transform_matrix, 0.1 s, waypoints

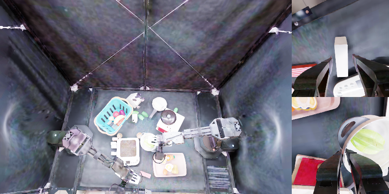R -24 -92 104, 2 15 -99, 9 98 15, 4. L -223 81 34, -5 0 -100, 36 93 -2, 35. Camera -228 -6 1225, 44 0 -90, 3 -100 2
right matrix: -0.996 0.087 0.021 -0.024 0.089 0.985 0.149 -0.092 -0.008 0.151 -0.989 0.104; gripper: 0.004
left matrix: -0.932 0.358 -0.051 -0.223 0.359 0.933 0.001 0.081 0.048 -0.017 -0.999 0.034; gripper: 0.035

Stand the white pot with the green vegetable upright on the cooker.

right matrix: -0.996 0.085 0.018 -0.026 0.087 0.982 0.166 -0.087 -0.004 0.167 -0.986 0.111; gripper: 0.000
left matrix: -0.932 0.358 -0.058 -0.223 0.359 0.934 0.001 0.082 0.054 -0.020 -0.998 0.079; gripper: 0.036
